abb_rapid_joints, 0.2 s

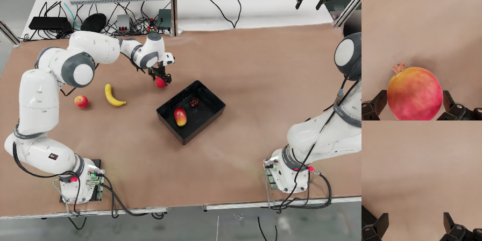R joints -7 6 0 -82 2 87 -2, 579 -588 472, -5 2 -100, -6 -100 -2, 84. L joints -24 44 -16 -93 15 134 -16, 536 116 32, -2 1 -100, -49 -87 0, 84. Camera -249 9 1076, 44 -1 -90, -4 -100 -1
T_ROB_R: MoveAbsJ [-7.2,6.1,-0.5,-82.4,1.7,87.0,-1.8], vmax, fine, tool0;
T_ROB_R: g_MoveTo 83.8;
T_ROB_L: MoveAbsJ [-24.4,43.5,-16.2,-93.5,15.4,134.3,-16.4], vmax, fine, tool0;
T_ROB_L: g_MoveTo 84.4;

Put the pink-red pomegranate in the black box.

T_ROB_R: g_MoveTo 83.7;
T_ROB_L: MoveAbsJ [-24.8,44.5,-15.8,-93.1,15.8,136.0,-17.7], vmax, fine, tool0;
T_ROB_L: g_MoveTo 83.9;
